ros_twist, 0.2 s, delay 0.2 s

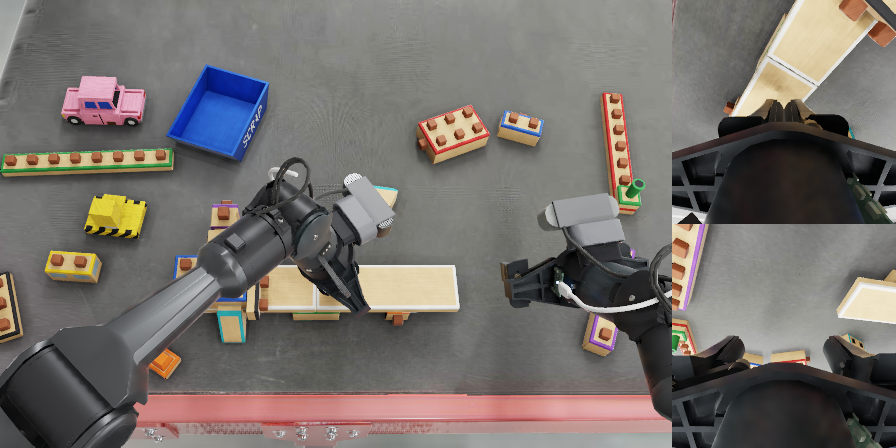R 301 -300 132, 56 9 -82, -15 99 0, 76. L 322 -43 79, 15 -25 -96, 85 52 0, 0. Camera -6 -4 840, 46 -5 -88, -4 -100 3

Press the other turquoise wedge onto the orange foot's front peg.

right_twist: {linear: {x: 0.000, y: 0.000, z: 0.000}, angular: {x: 0.00, y: 0.00, z: 0.00}}
right_gripper: {position: 0.078}
left_twist: {linear: {x: 0.104, y: -0.040, z: 0.017}, angular: {x: -0.12, y: -0.17, z: 0.38}}
left_gripper: {position: 0.000}
